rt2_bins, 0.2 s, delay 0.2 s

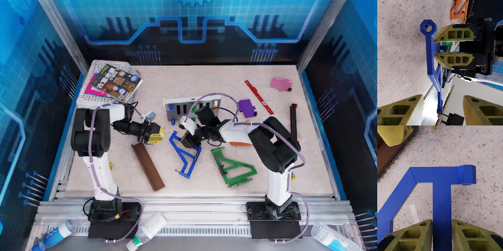R 291 42 51, 7 72 -69, 90 -35 -27, 15. L 288 137 95, -16 -92 -35, 13 -37 92, 35. Camera -151 12 970, 49 1 -87, 0 -100 -1

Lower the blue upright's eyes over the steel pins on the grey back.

0 130 129 134 132 124 128 255 128 128 128 128 128 128 161
